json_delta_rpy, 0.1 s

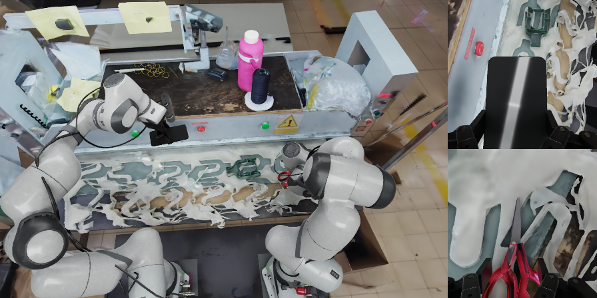R 450 -395 100, 17 -30 -94, -88 -48 0, 60. L 507 197 421, 6 -30 -95, -98 -19 0, 74. Camera -133 4 1296, 53 -3 -84, -7 -100 -1

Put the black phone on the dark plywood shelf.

{"right": {"position": {"x": -1.1, "y": 0.3, "z": 0.0}}, "left": {"position": {"x": 10.7, "y": -1.8, "z": -0.4}, "rotation": {"roll": 0.0, "pitch": 0.0, "yaw": 1.0}, "grip": 0.38}}
